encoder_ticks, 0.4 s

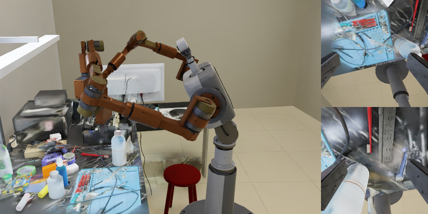R joints 53 94 -50 -61 144 55 64, 692 -31 158, 4 6 -100, -12 -99 -7, 59. L joints -57 60 -2 -81 -113 104 -66, 699 208 387, 1 1 -100, -11 -99 -1, 70. Base. Camera 306 1464 854, 4 -94 -34, -100 -4 0
2648,3122,1474,1351,3691,2675,2774,59,1405,2731,2025,1131,765,3233,1298,70,0,0,2048

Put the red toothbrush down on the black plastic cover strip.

2719,3072,1506,1331,3697,2747,2753,60,1405,2731,2025,1131,765,3233,1298,70,0,0,2048
